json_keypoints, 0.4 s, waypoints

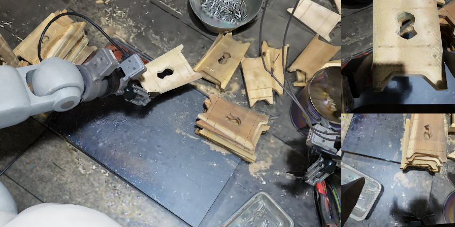R 444 -103 242, -15 52 -84, 96 28 0, 100. L 416 274 206, 59 -26 -76, -41 -91 -1, 83. Camera 114 5 1186, 25 17 -95, 57 -82 0
{"right": {"points": [462.2, -166.0, 342.7, 386.7, -120.2, 241.7, 502.1, -86.6, 242.1]}, "left": {"points": [344.4, 305.9, 297.3, 394.3, 227.4, 205.8, 436.8, 320.8, 206.4]}}

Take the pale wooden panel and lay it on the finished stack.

{"right": {"points": [458.2, -203.1, 343.1, 383.0, -156.4, 241.9, 500.2, -124.7, 242.2]}, "left": {"points": [329.0, 323.0, 295.4, 400.9, 268.3, 206.5, 415.8, 348.6, 206.6]}}
